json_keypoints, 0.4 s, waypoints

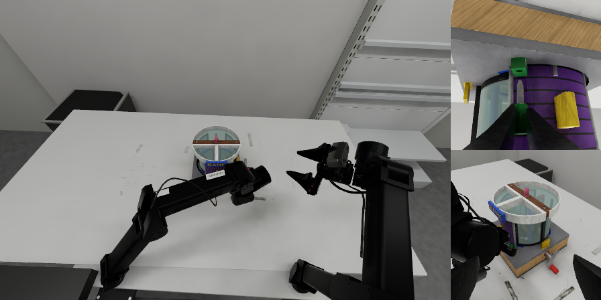R 274 -254 293, 51 77 -37, 83 -55 0, 87. L 336 -53 121, 68 22 -69, -32 95 -1, 11. Camera -59 -33 739, 64 -1 -77, 2 -100 3
{"right": {"points": [212.6, -347.3, 337.8, 229.1, -224.9, 293.2, 318.4, -283.8, 292.8]}, "left": {"points": [253.3, -79.9, 204.4, 330.6, -38.3, 121.0, 340.5, -68.1, 121.2]}}

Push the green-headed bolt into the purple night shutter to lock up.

{"right": {"points": [212.2, -347.6, 337.1, 228.0, -225.1, 292.1, 318.1, -284.0, 292.0]}, "left": {"points": [255.0, -78.9, 196.3, 334.5, -43.7, 113.0, 340.6, -62.7, 113.2]}}
